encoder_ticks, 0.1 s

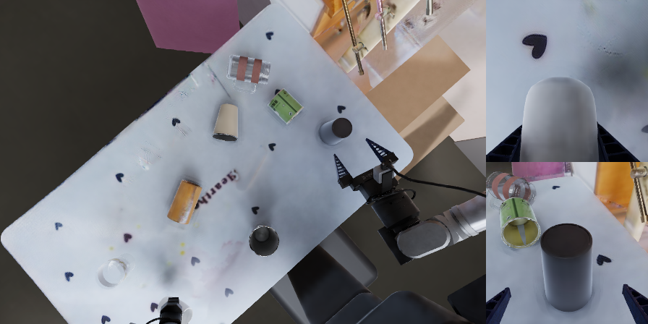R joints -12 -69 87 -123 59 88 38, 264 -341 108, 91 -24 -35, -25 -97 0, 102. L joints 5 45 -5 -127 32 96 19, 249 353 73, 17 17 -97, 71 -71 0, 59. Camera 407 -54 930, 4 -3 -100, -65 -76 0
1916,1268,3041,646,2716,3044,2482,102,2106,2563,1993,601,2407,3141,2264,59

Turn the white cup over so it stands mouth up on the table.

1916,1268,3041,646,2716,3044,2482,102,2064,2590,2019,665,2550,3170,2282,17
